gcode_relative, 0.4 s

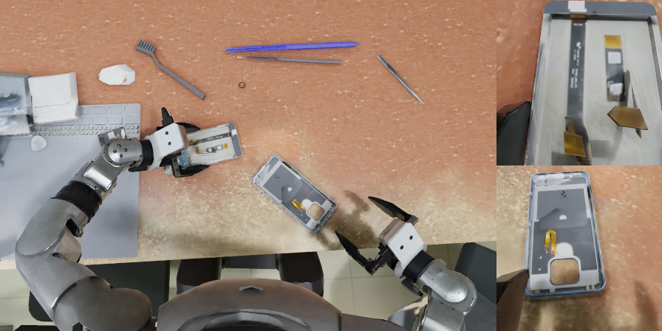R 142 -189 90, 59 61 -53, 71 -70 -1, 81. L 278 104 10, 21 -77 -60, -96 -27 1, 75. Camera 139 -4 703, 15 1 -99, 2 -100 -1

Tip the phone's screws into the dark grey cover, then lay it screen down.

T2 G91 G1 X1.0 Y0.2 Z7.3 A-0.6 B-0.3 C-0.3 S81.4
